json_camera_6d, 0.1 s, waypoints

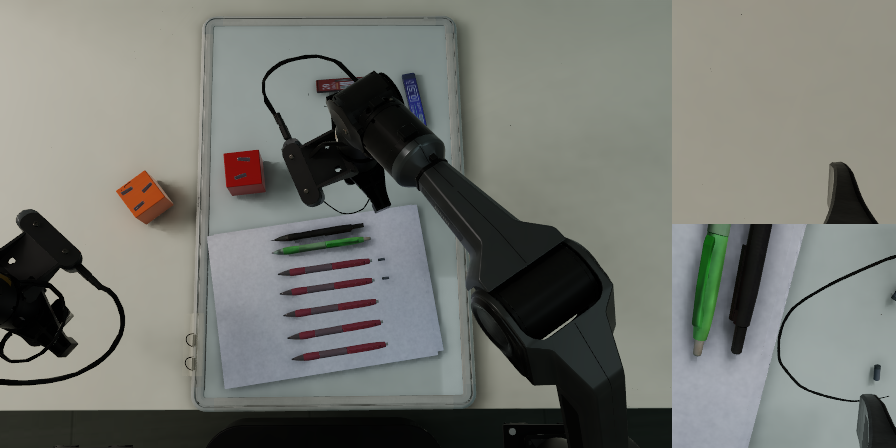R 24 -79 820, -3 16 99, -40 -91 13, 15. L -352 101 732, 0 20 98, 75 64 -13, 40. Camera 865, 1 -20 -98
{"right": {"position": [0.024, -0.079, 0.820], "rotation": [-0.917, 0.386, -0.095, -0.396, -0.909, 0.133], "gripper": 0.015}, "left": {"position": [-0.352, 0.101, 0.732], "rotation": [0.656, -0.739, 0.153, 0.755, 0.643, -0.131], "gripper": 0.040}}

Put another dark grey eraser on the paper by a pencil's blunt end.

{"right": {"position": [0.024, -0.087, 0.823], "rotation": [-0.918, 0.386, -0.091, -0.396, -0.909, 0.133], "gripper": 0.016}, "left": {"position": [-0.352, 0.101, 0.732], "rotation": [0.661, -0.734, 0.157, 0.750, 0.649, -0.127], "gripper": 0.040}}
